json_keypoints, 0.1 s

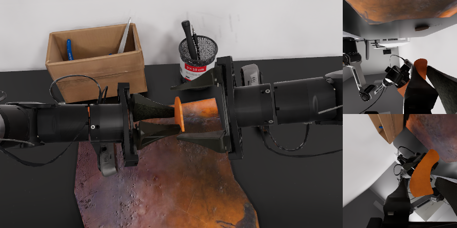R 328 9 205, 16 94 -29, -70 -10 -70, 67. L 347 29 159, 15 -97 -21, 99 13 9, 28. Camera 40 30 575, 61 -1 -79, -4 -100 -2
{"right": {"points": [309.4, -104.5, 239.9, 358.6, 13.1, 235.1, 297.5, 4.2, 174.2]}, "left": {"points": [329.8, 144.4, 185.1, 370.8, 31.6, 161.5, 323.9, 25.4, 157.4]}}

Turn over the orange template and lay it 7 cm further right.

{"right": {"points": [310.5, -105.4, 239.2, 360.2, 11.2, 232.1, 302.1, 3.0, 173.7]}, "left": {"points": [329.8, 144.4, 185.0, 368.9, 31.4, 161.3, 325.8, 25.7, 157.6]}}
